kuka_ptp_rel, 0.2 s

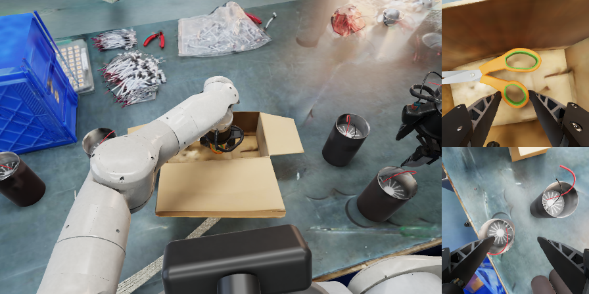R joints -109 28 84 -80 44 2 69, 362 -495 223, 5 17 -99, 95 -31 -1, 82. L joints 9 -96 15 -36 -148 50 52, 547 -43 65, 17 -3 -99, -20 -98 0, 48. Camera -4 21 849, 57 -8 -82, -14 -99 0

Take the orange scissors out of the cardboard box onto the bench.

L: PTP_REL {A1 -4.26, A2 2.36, A3 -2.26, A4 -5.05, A5 -6.05, A6 0.32, A7 6.76}
L: GRIP(3.1)
